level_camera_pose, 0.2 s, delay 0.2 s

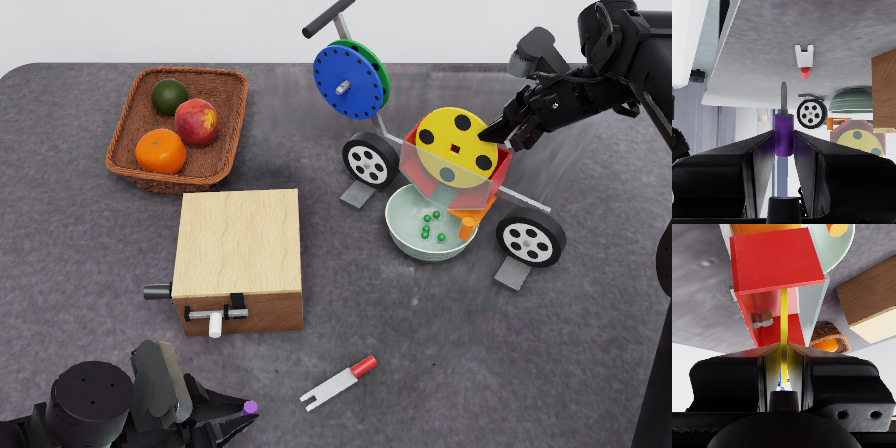R 206 551 602, -63 73 28, -55 -17 -81, 5. L -89 646 262, 80 46 39, -44 1 90, 14. Camera 753, 1 78 63, 100 -1 0
R552638400437573528445483419005 L478661315580546539456501590014

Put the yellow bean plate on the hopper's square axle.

R553641403437573528444483419000 L478661316580546539456500590000
